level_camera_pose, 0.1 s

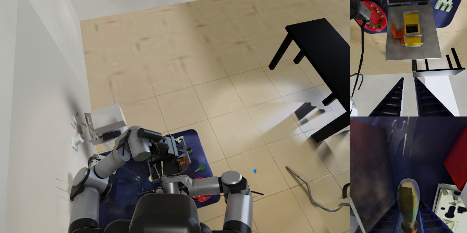R -43 1245 203, -7 97 24, 25 25 -93, 32. L 46 965 324, 59 80 15, -23 -1 97, 21. Camera 1272, 1 89 46, 100 -1 0
R489811301493597524525525407032 L512741331559580515477499597021

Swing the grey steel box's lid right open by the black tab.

R489813301493597524525525406000 L504736329557580515480496598022
